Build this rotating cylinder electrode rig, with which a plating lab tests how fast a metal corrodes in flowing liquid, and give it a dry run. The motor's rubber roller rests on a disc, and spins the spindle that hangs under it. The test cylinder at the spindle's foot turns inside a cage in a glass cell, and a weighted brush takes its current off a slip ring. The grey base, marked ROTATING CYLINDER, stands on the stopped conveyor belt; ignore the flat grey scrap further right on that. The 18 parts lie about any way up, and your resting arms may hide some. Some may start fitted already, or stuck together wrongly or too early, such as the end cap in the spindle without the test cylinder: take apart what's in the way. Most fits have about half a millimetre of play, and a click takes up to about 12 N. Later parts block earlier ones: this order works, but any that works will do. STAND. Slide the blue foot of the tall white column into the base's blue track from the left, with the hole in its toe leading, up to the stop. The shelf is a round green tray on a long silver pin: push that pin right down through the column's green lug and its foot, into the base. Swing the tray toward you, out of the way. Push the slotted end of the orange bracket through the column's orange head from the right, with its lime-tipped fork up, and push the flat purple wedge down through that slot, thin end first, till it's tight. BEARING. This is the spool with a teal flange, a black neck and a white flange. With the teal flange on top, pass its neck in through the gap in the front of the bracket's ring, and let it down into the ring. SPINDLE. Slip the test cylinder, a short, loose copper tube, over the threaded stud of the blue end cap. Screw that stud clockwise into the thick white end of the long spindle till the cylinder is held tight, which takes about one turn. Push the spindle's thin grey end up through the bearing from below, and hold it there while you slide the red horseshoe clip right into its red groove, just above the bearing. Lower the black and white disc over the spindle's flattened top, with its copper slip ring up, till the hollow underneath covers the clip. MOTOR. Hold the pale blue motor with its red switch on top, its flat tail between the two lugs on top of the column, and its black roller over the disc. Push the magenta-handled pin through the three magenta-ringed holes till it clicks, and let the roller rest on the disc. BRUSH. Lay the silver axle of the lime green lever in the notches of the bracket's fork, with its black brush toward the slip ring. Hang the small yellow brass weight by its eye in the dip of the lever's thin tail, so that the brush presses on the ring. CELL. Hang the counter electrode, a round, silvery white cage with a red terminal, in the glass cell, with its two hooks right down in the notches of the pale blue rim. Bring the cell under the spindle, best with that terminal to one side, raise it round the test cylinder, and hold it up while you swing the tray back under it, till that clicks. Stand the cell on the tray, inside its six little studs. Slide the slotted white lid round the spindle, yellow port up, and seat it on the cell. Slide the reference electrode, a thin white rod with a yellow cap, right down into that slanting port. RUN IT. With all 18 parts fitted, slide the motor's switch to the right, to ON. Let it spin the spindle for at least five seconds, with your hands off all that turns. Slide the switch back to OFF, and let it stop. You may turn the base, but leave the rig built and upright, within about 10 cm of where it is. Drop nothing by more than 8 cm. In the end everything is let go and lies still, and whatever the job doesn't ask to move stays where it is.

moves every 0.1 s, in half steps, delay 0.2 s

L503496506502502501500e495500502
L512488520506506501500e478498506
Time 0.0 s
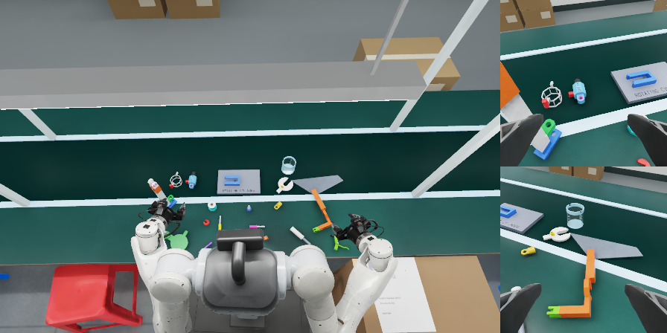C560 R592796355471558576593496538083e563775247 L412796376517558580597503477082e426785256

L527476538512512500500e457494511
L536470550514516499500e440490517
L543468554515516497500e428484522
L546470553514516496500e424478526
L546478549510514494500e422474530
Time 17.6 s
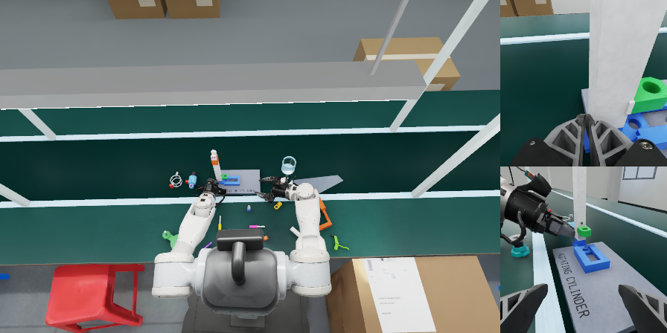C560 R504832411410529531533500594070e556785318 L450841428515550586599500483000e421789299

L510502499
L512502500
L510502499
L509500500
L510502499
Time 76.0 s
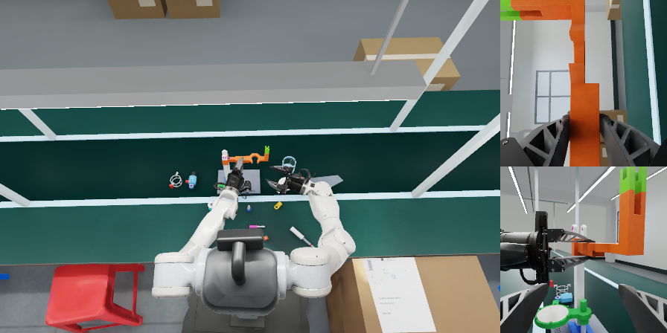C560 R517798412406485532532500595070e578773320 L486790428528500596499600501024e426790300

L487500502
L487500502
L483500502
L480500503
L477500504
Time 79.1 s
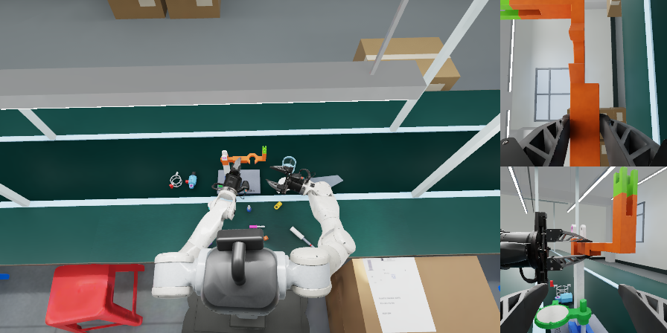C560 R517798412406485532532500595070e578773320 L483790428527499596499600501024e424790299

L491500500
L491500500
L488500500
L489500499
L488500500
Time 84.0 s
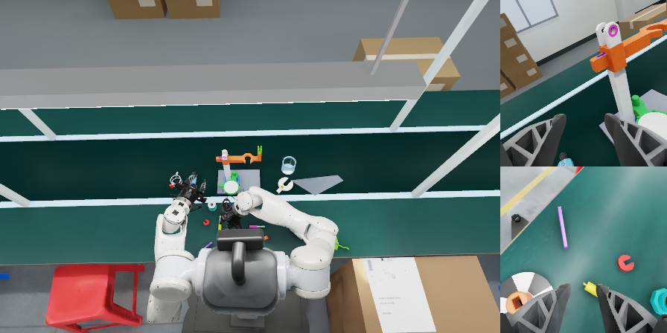C560 R458831353454586478444491582027e560773333 L437788400533539586587523457038e418788270

R461526460507484474500 L465500490484494475500
R472518473505488482500 L473498494490494485500
R490512490503494490500 L486500497495496493500
R495502497e491490509 L494502499
R503502504e502492508 L496502500
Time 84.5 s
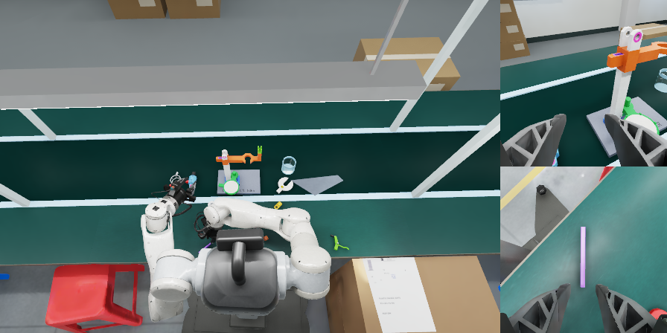C560 R448836343476594478432500573027e540771340 L430786398537542583591500459038e418789272

R504502505 L496502500
R503502502
hold
hold
hold
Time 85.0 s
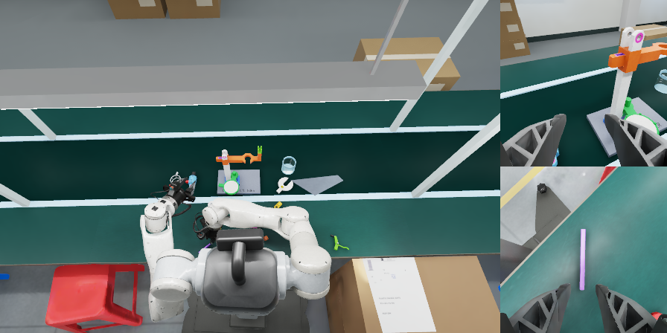C560 R448836343476595478432500573027e539770340 L429787398537542583591500459038e419789272

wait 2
R498526499
R497552496498500499500
R497552489
R494538490
R493528492
R493526492
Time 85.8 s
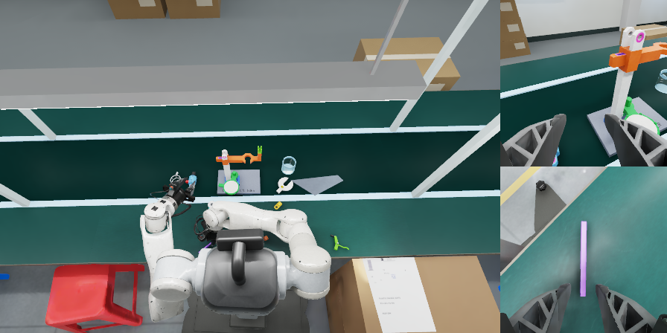C560 R447845343476595478432500573027e537772338 L429787398537542583591500460038e419789272

R494516494500500500473
R497506496500500500473
R498500499500500500487
R499500497500500500495
R499500497500500500495
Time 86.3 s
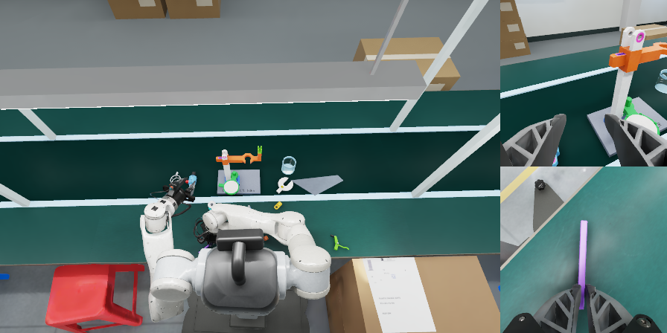C560 R447849342476595478432500573006e536773337 L429787398537542583591500460038e418788272

R498500499500500500495
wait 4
R500474500 L508496498505506503500
R500446500 L516492495511514504500
R504422514504498509495 L524488493517518507500
R512414523507500513495 L527486492519520506500
R534412546512502523495 L539482487526528507500
R543410563519504536495 L545480484533534511500
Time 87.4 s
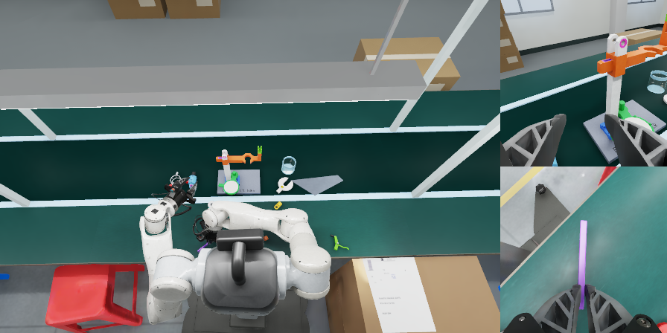C560 R448836343473594479432497573005e544770339 L434784397545534582586509449038e417787270

R553414573520506538495 L548480483534536512494
R550412567519504540495 L550480484533536511494
R553412570520506538495 L550478484533536511494
R554412569518506537495 L549476486534536509500
R554412569520506538495 L549476486535536510500
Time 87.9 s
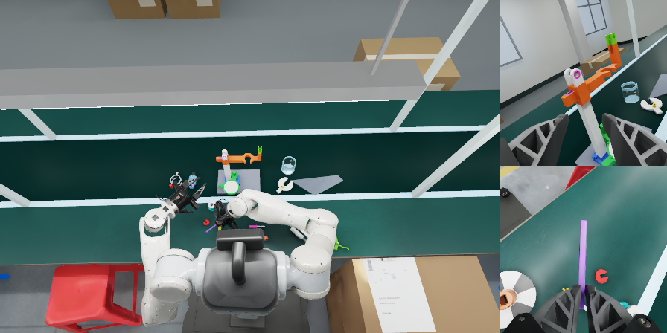C560 R460813361442582497442462572005e569767334 L447778392569515571563536431032e413786270

R554414571520508538495 L547478485535536510500
R555416569518506537495 L547476485534536512500
R555414569521506537495 L549476486534536512500
R558416573521508537495e539492455 L550476484535536510495
R559416571518508537495e529498461 L550478484535536510495
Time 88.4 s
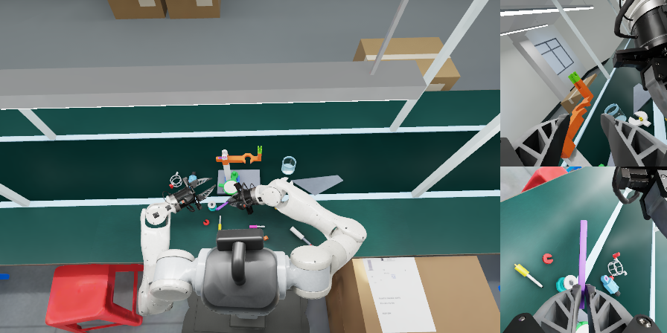C560 R473791379418556512464432564005e587762323 L459771388588504547534564431031e408785279

R551428565514508533495 L541480488529532509500e477488554
R546440557512506527495 L535482490525526509500e474484547
R532456541510504519495 L525488491519518506500
R525470530507504513495 L519490495514514503500
R511484513503502506495 L508496498505508503500
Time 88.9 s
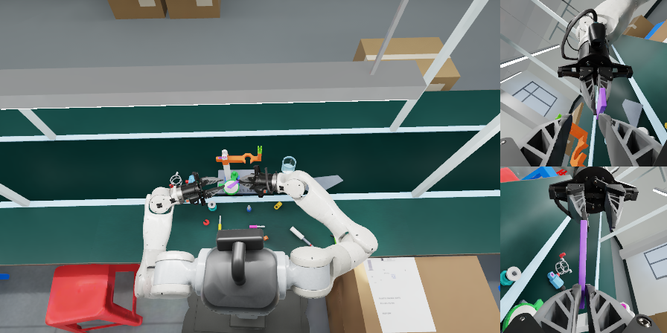C560 R485773393407529522487418555005e593760317 L469766384597502524512582444026e404784290

R506496506
hold
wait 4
L529498505496500503500
L559498510491500504500
L559492505
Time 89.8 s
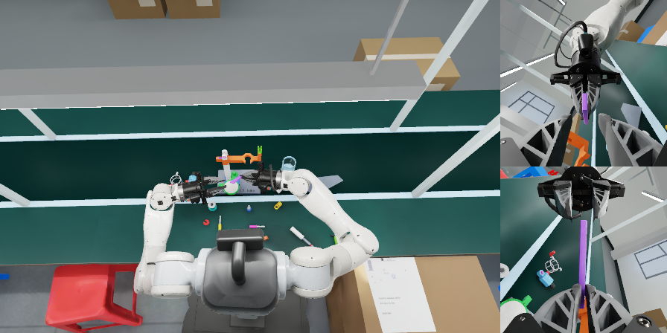C560 R486771395406526523490417554005e593760316 L472766384598504521508583444026e405783294

L543496505
L520498504502500501474
L506496501500500500474e495496502
L500496500501500498488
L501500498501500498495
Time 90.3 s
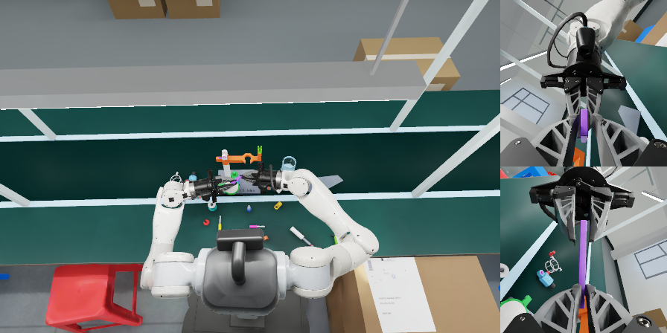C560 R486771395406526523490417554005e593760316 L481766386598506520507581443006e408785296

L500500500500500500495
L500500500500500500495
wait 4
R500500500500500500520
R500500500500500500520
R500500500500500500515
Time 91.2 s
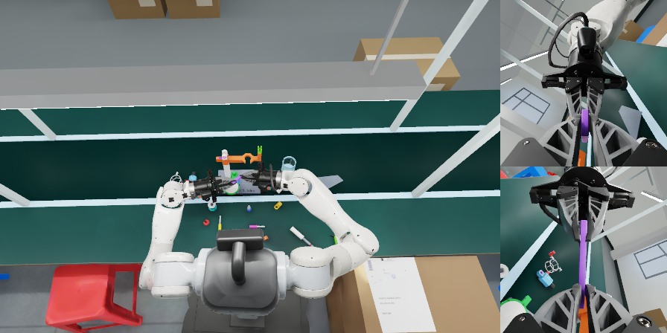C560 R486771395406526523490417554010e593760316 L481766386598505520508582443005e407784296

hold
hold
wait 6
R523494495
R548488488
R558484486
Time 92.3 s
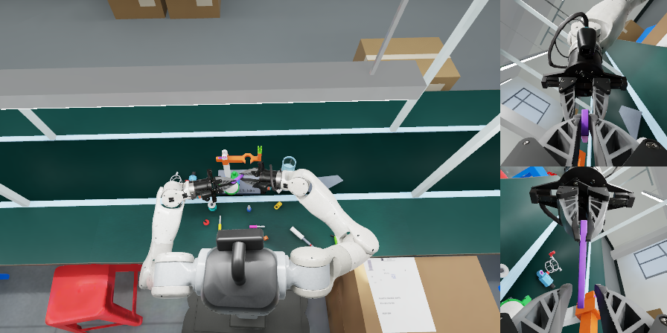C560 R488771395406526523490417554025e595759315 L481766386598505520508582443005e407784296

R556484485
R533492491
R508498498
R497498498
hold
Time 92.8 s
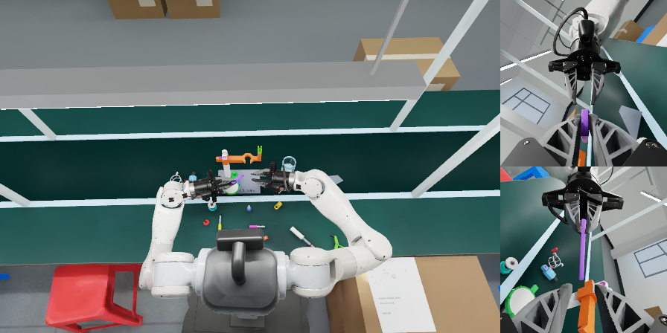C560 R498768392407527524490417554025e601753310 L481766386598505520508582443005e406784296

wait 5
L493500492493498505495
L485500485484498507495
L478496478478498511495
L472498476473496515495
L467496507466494520495
L463496541458492522495e445446561
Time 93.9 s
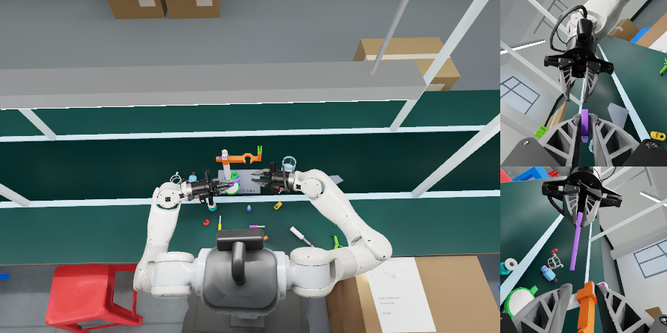C560 R498768392406526523490417554025e600753310 L477766382596516521503572430005e401780297

L463492562458492522495e449434584
L463498566455492523495
L462498568454492525495
L461496570454492525495e490422597
L464494578455490523495e499410600
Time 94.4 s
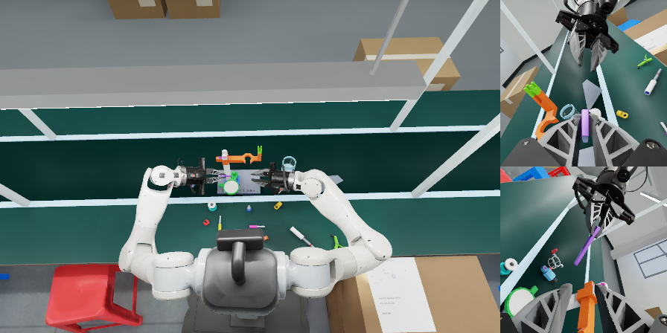C560 R498768392406526523490417554025e600753310 L468766395589544514496537407005e393765315

L461496586453490522495
L469494602459492521495
L475492616463492518495
L483510593476492514495
L488526576484490512495e576410565
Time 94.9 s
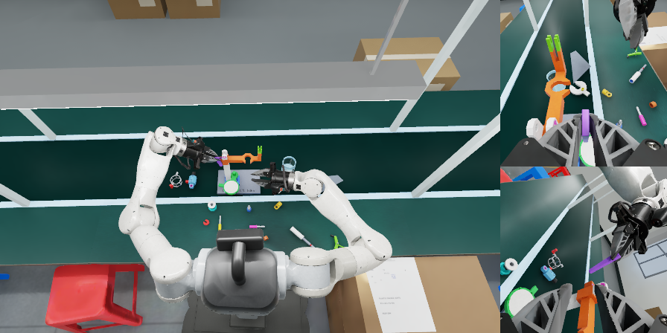C560 R498768392406526523490417554025e600753310 L462765417579562497497500400005e399743339

L492518539492494507495
L490506515497496505495
L496498503
L503496499
hold
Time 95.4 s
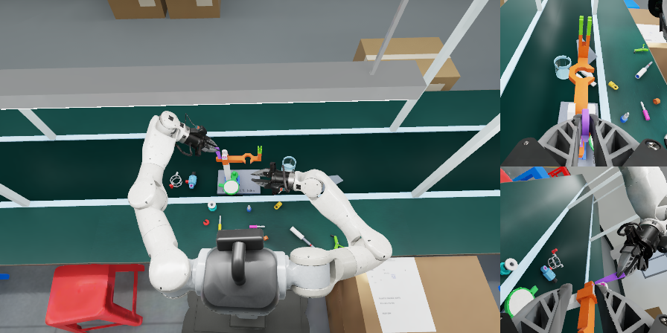C560 R498768392406526523490417554025e600753310 L461769427575566496501492400005e409728350

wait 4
R497498501501500503500e500502500
R488492505498502508500e496506503
R480486512497506514500e490512506
R470478520496510520500e486518508
R465472526492512527500e481524510
R460468531491516534500e477530512
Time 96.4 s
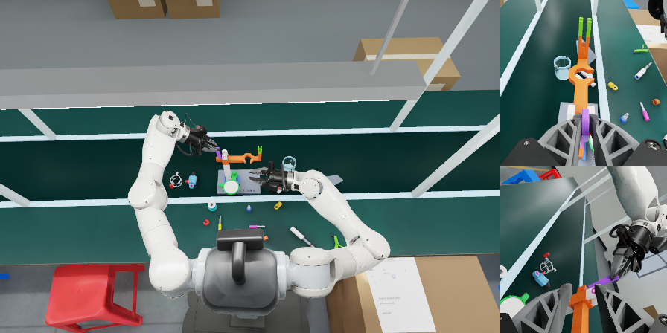C560 R494764395405517527501417556025e598756312 L461768426575566496501492400006e409727350

R459464537489520537500e472532514
R458466539485520540500e466536516
R460468544484524541500e461538517
R464474549482526540500e456540517
R467480548479528541500e452540517
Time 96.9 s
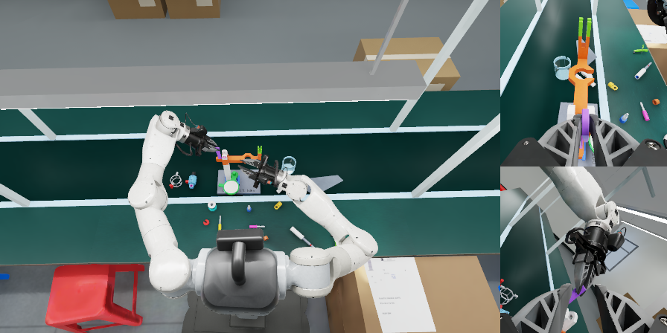C560 R483754405411488544540431560025e590764315 L461768426575566496501492400006e409727350

R473488549478530540500e447540517
R473500545474530538500e443538516
R475512541473532536500e439536514
R473520533474532531500e435534514
R473528524472532526500e434532512
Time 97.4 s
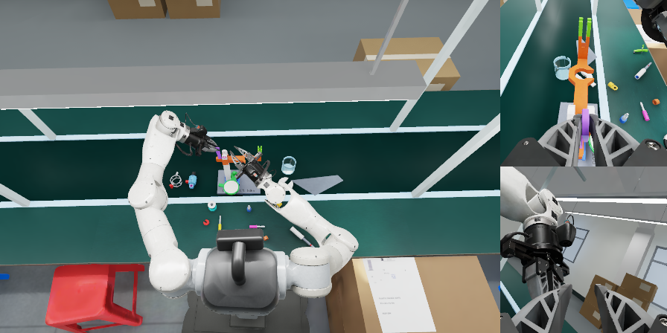C560 R476750418436471571577464554025e576774320 L461768426575566496501492400006e409727350

R473534515471532523500e432528511
R473538503472530521500e432524508
R472540493473528515500e433522506
R471538486474526511500e434518504
R471534477476526507500e435514503
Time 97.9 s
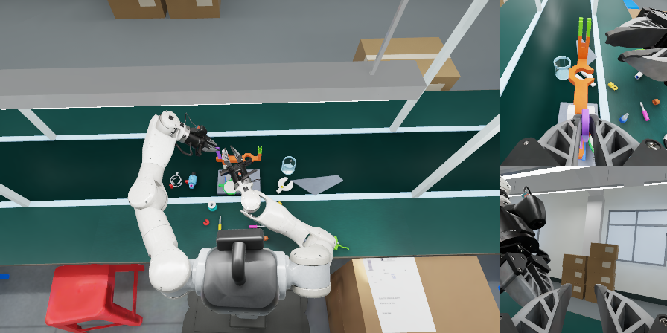C560 R471758421466481592594493533025e559781322 L461768426575566496501492400006e409727350

R473530471479524504500e437510502
R474524465482520504500e443508500
R478520465484518500500e448506499
R481514464485516498500e451504498
R483510465488514498500e458502497
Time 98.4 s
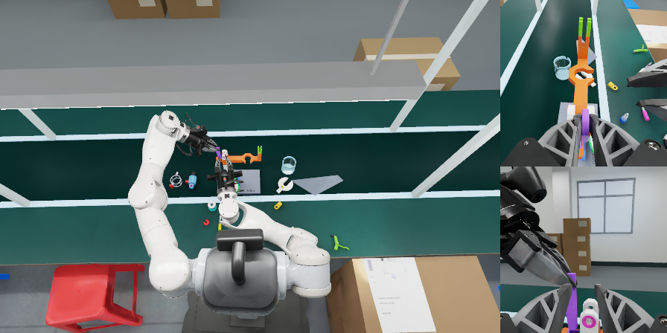C560 R465764414488498599599502512025e544784323 L461768426575566496501492400006e409727350

R485506469492510498500e465500497
R489504475493508496500e472500496
R494504483495508497500e479500497
R495504488e488500498
R499504497e498500499
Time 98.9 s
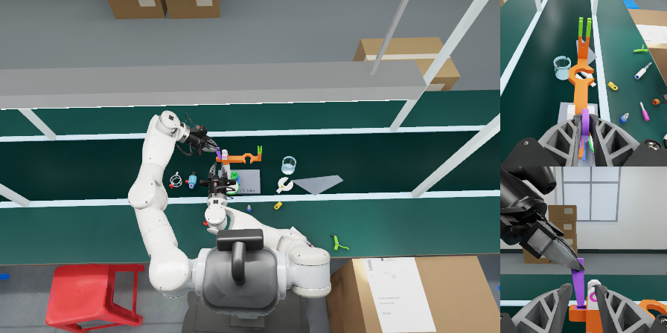C560 R462765407498506600600501502025e536784323 L461768426575566496501492400006e409727350

hold
hold
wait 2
R502534501498500499518
R502564501498500499518
R503580499499500497527
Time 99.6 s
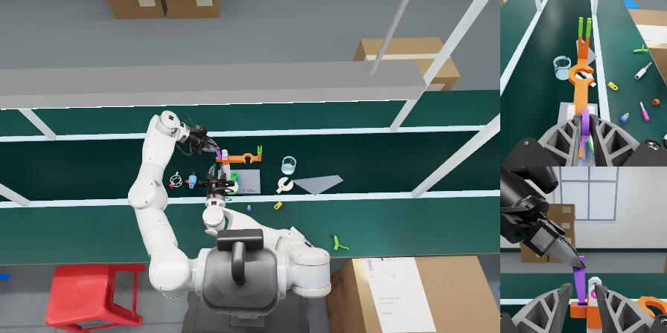C560 R461767406498506600600501502033e535784321 L461768426575566496501492400006e409727350

R501578498499500497519e501520462
R501576498499500497517e495520459
R504578497497502501508
R503558499498500499507
R499540497
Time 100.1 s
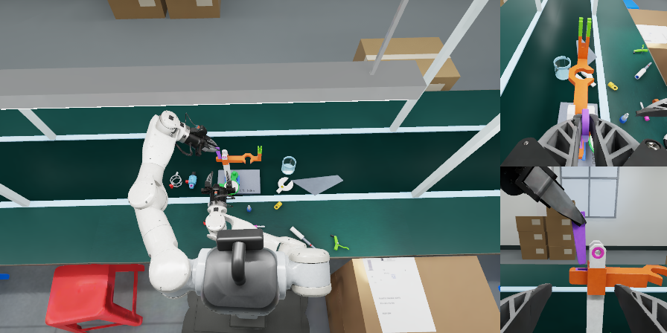C560 R462786407499506600600501501066e536787316 L461768426575566496501492400006e409727350

R500518500
R500508500e496504491
Re496504491
hold
hold
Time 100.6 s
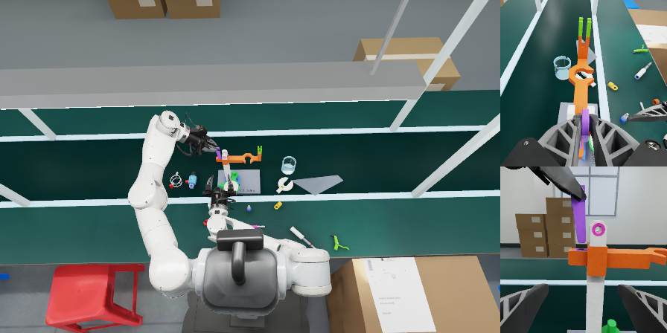C560 R461791406498507600600500502069e536788314 L461768426575566496501492400006e409727350

hold
L503510504501502503495
L506520506502502508495
L503514506501500507495
L501504503
L497500501
